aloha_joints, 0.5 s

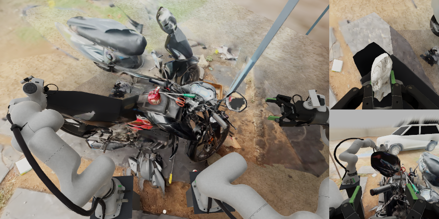R joints 28 -72 -73 -121 22 77 -84, 233 -509 1319, 25 97 -5, 97 -25 0, 90. L joints 50 55 -12 -75 34 167 -25, 684 857 918, 47 42 -78, 67 -74 0, 32. Camera -142 -29 1981, 51 -3 -86, -6 -100 0
[0.867, 0.963, -0.205, -1.316, 0.595, 2.920, -0.444, 0.35, 0.484, -1.256, -1.273, -2.120, 0.389, 1.342, -1.468, 1.00]

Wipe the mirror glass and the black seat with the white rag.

[0.908, 1.050, -0.280, -1.164, 0.554, 2.824, -0.321, 0.00, 0.484, -1.256, -1.273, -2.120, 0.389, 1.342, -1.468, 1.00]
